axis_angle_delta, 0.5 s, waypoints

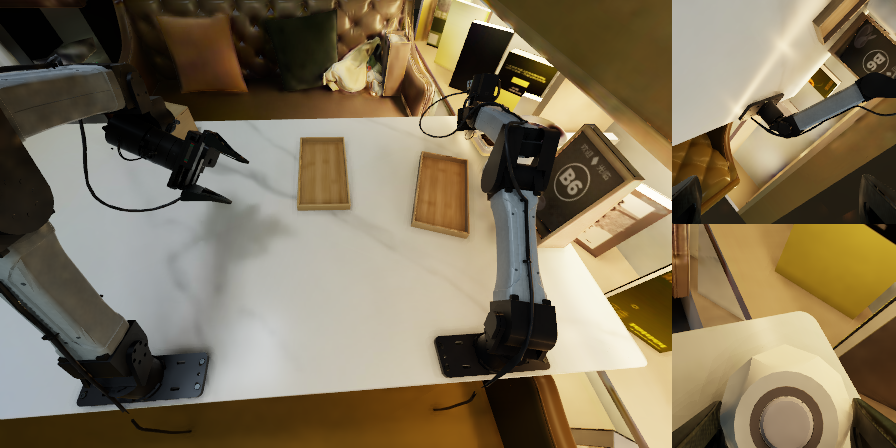R 682 -529 36, 66 -54 -52, -39 -84 37, 61. L 291 155 189, -20 -86 -46, 58 -49 66, 79. Camera -77 -2 559, 57 -6 -82, -7 -100 2

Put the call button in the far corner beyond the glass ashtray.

right position: 0.0 0.0 0.0; rotation: 0.29 -0.65 0.71 0.8; gripper: 7.5
left position: 0.0 0.0 0.0; rotation: -0.36 0.86 0.36 0.1; gripper: 7.9
